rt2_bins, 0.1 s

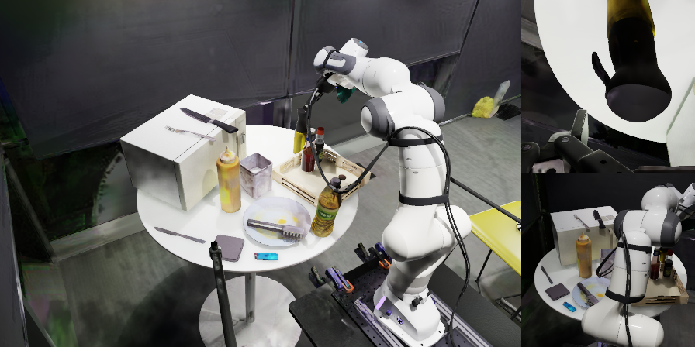R 761 -167 250, 43 26 -86, -51 86 0, 89. Camera -372 732 1031, 67 -39 -63, -50 -86 0

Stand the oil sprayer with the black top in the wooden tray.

0 128 128 128 128 128 118 0
